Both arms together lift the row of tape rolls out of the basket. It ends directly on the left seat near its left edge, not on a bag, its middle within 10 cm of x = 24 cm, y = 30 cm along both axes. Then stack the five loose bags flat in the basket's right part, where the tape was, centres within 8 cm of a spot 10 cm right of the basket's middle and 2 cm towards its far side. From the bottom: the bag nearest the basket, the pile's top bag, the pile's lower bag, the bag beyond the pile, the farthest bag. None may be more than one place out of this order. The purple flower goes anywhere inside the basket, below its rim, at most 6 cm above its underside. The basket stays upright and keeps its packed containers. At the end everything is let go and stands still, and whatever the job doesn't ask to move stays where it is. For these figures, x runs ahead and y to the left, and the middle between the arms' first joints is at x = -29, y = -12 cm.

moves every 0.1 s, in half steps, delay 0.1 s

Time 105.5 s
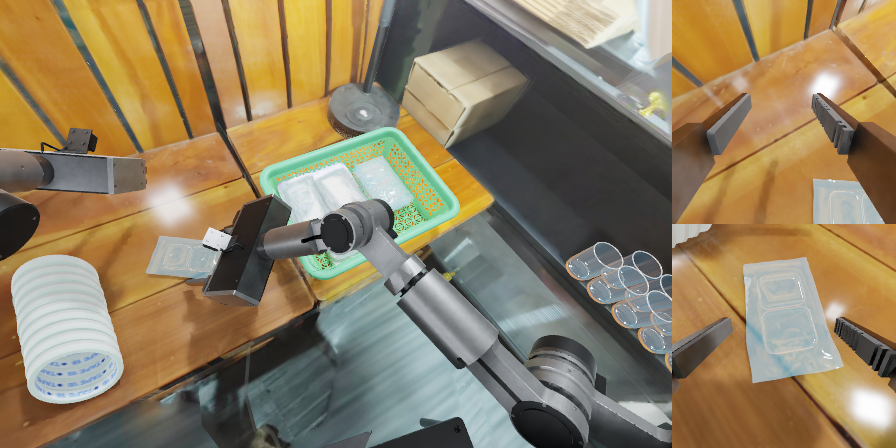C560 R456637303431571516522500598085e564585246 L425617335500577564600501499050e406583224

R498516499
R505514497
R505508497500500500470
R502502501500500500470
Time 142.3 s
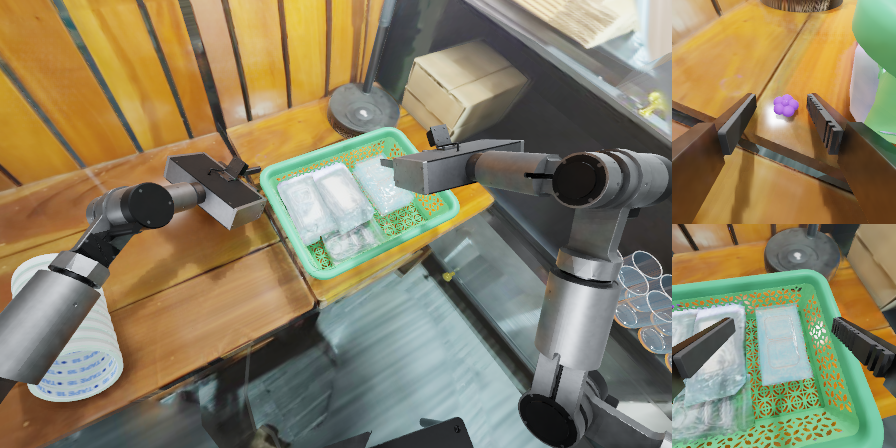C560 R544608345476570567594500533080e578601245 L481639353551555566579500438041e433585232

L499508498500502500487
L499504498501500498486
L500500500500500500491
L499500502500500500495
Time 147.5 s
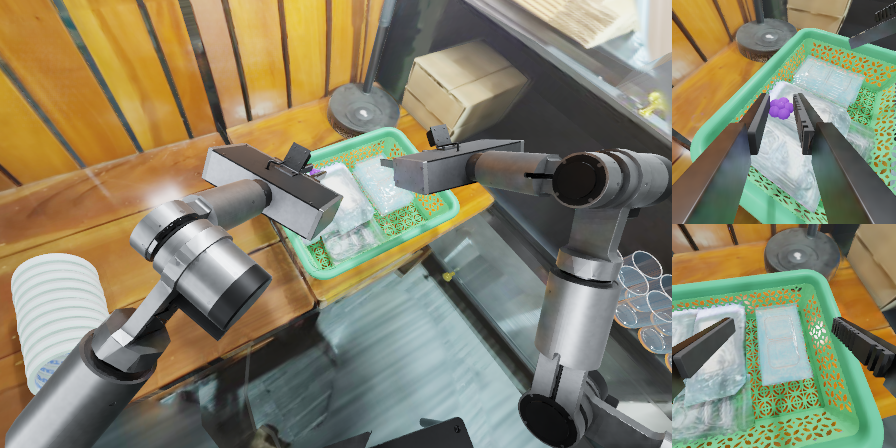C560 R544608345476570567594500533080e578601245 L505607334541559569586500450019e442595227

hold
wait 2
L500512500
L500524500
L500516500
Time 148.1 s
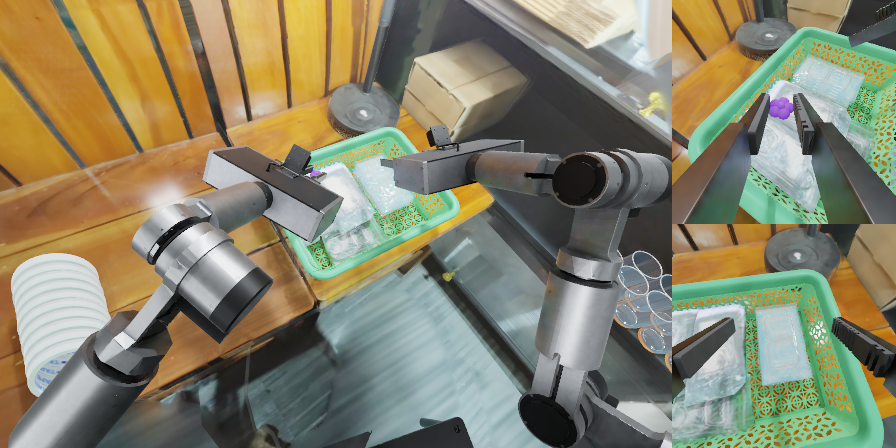C560 R544608345476570567594500533080e578601245 L506608333541559570586499450019e442596226

L500516500
L500524500
L500518500
L500516500
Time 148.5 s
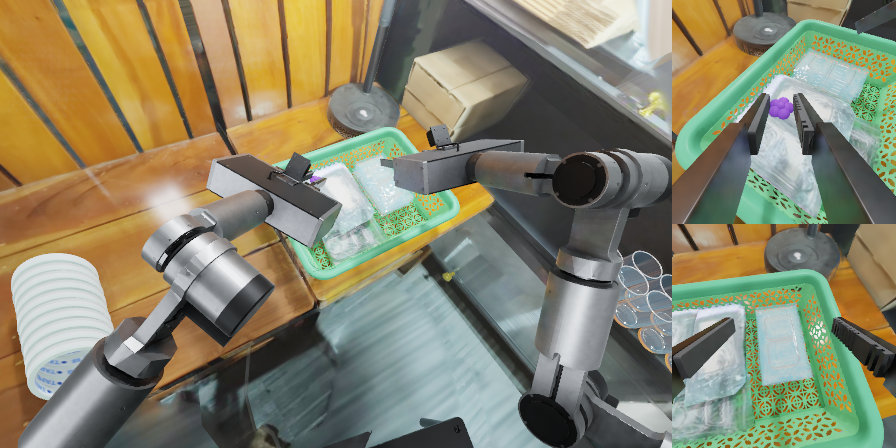C560 R544608345476570567594500533080e578601245 L506612333541559570586499450019e442598225

L500524500
L501518498
L501516498502502501500
L500524500
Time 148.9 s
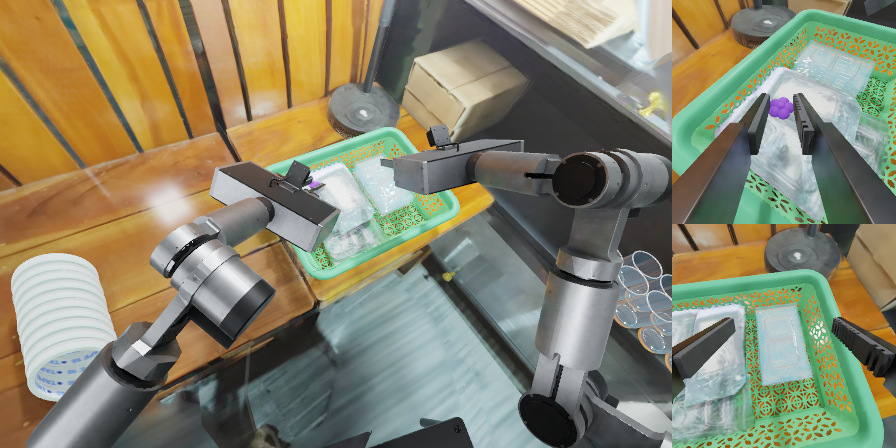C560 R544608345476570567594500533080e578601245 L506616333541559570586500450019e442599224

L498518499
L498516499
L500524500
L500518500
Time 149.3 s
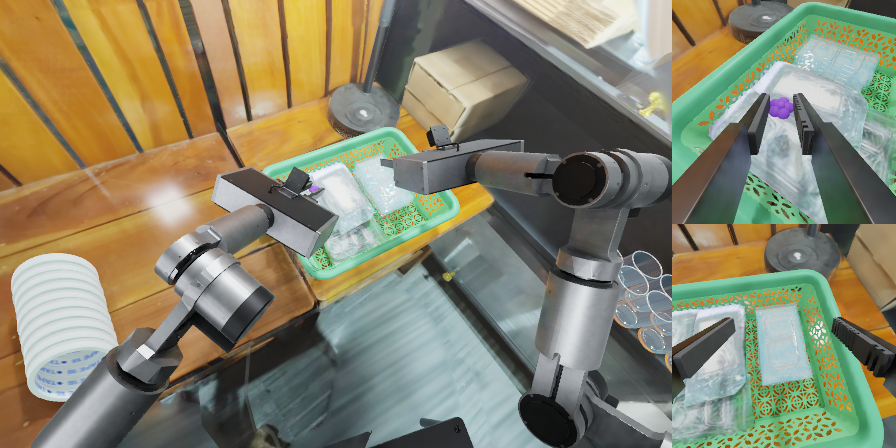C560 R544608345476570567594500533080e578601245 L506620333541558570586500449019e442601222

L500518500
L500524500
L500516500
L500510500
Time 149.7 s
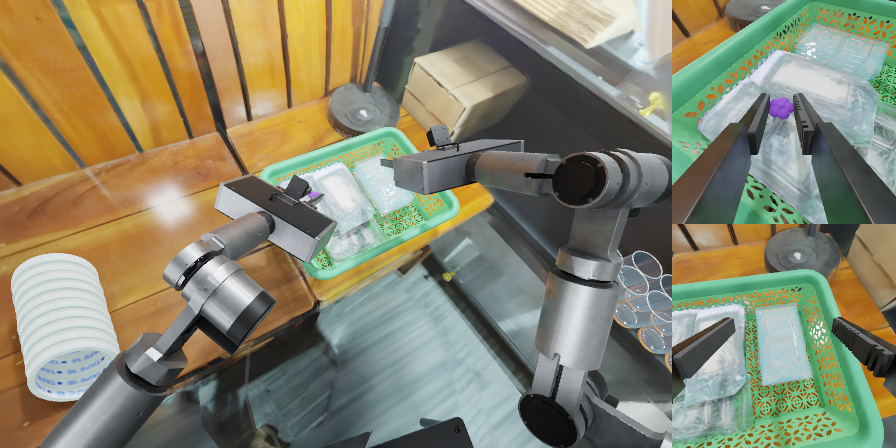C560 R544608345476570567594500533080e578601245 L506625333541559570586500449019e442602221

L500512500
L500508500500500500519
L500502500500500500519
L500500500500500500511
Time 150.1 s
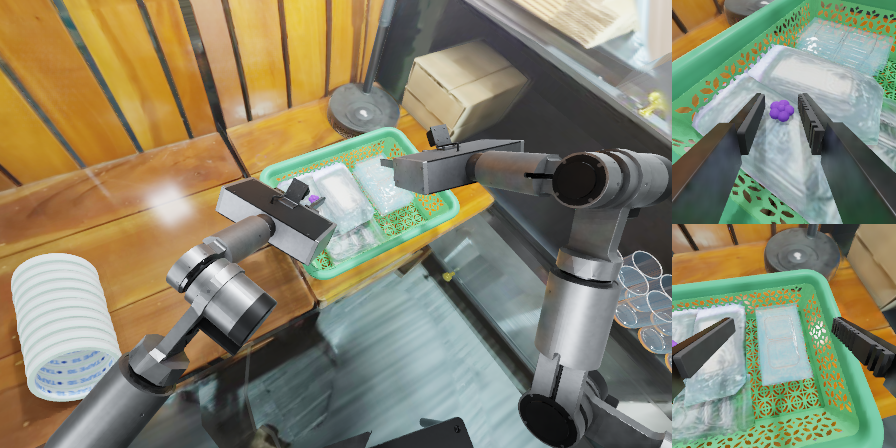C560 R544608345476570567594500533080e578601245 L506626333541559570586500449032e442603220

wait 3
L500492500
L500484500
L496454491
L490426483
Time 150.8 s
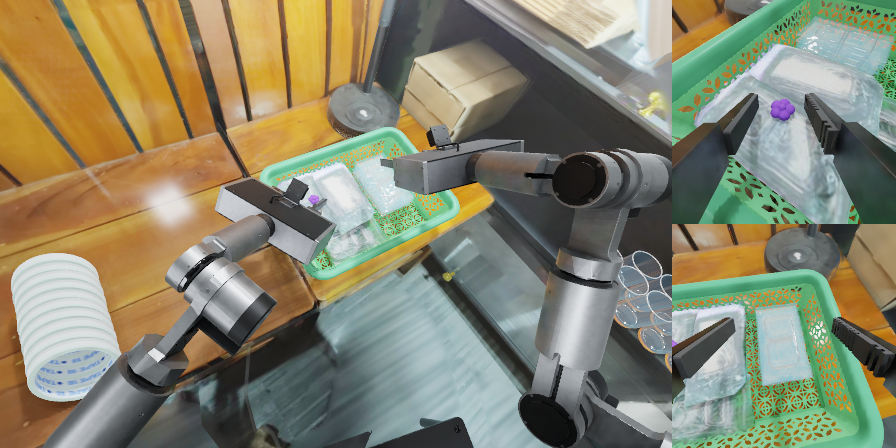C560 R544608345476570567594500533080e578601245 L505625333541559570586500449038e442602221

L488418482
L488420482
L490416481
L488418482
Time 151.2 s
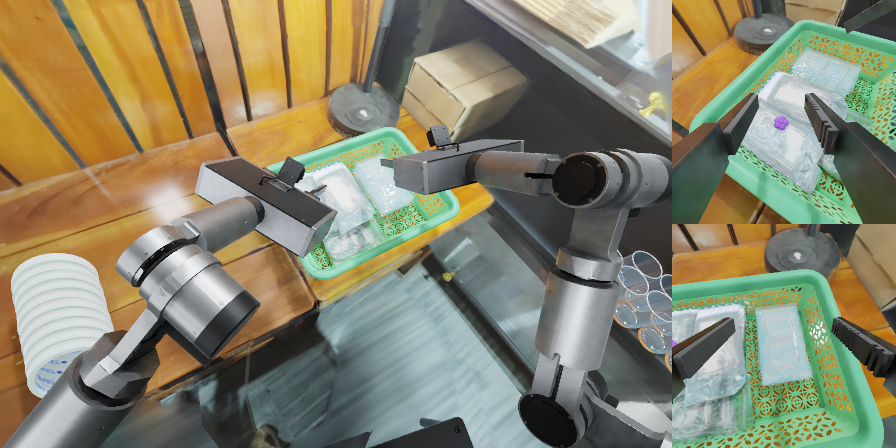C560 R544608345476570567594500533080e578601245 L503607329541559569586500449038e440598224

L494454490
L499490498
hold
hold
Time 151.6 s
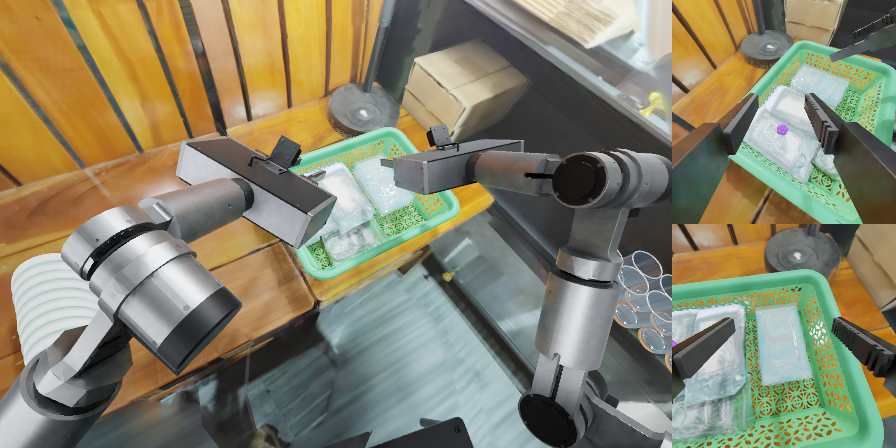C560 R544608345476570567594500533080e578601245 L502598327541558570586501449038e439595227

hold
hold
hold
hold
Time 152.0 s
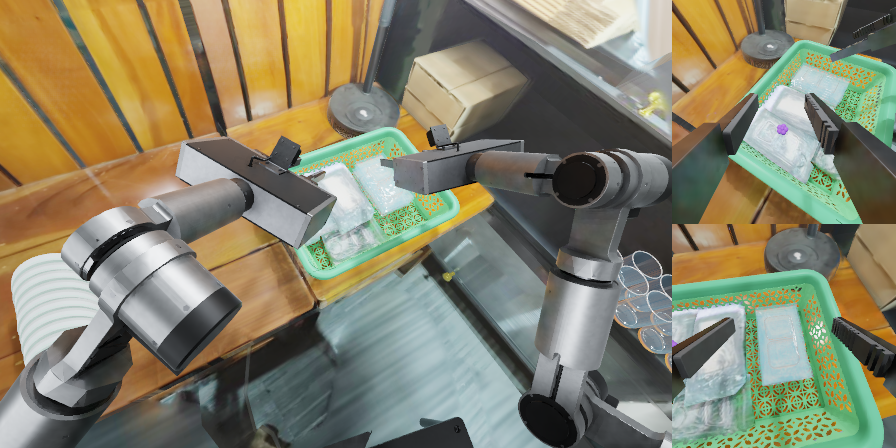C560 R544608345476570567594500533080e578601245 L502598327541558570586501449038e439595227

hold
hold
hold
hold
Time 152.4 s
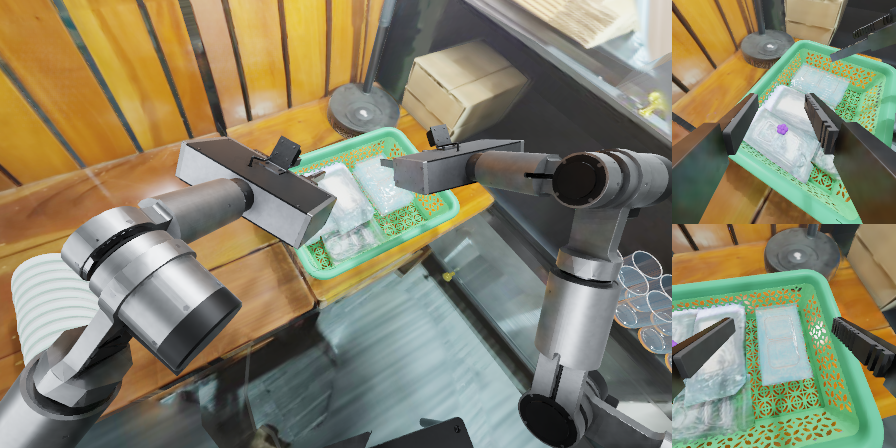C560 R544608345476570567594500533080e578601245 L502598327541558570586501449038e439595227

hold
hold
hold
hold
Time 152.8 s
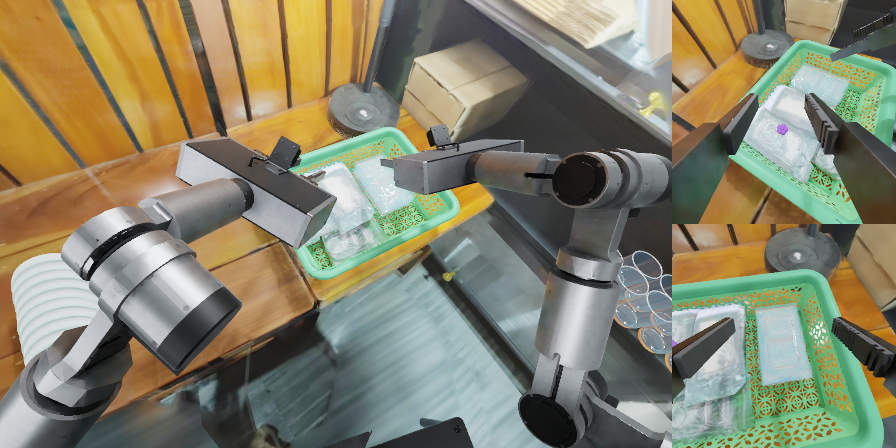C560 R544608345476570567594500533080e578601245 L502598327541558570586501449038e439595227

done
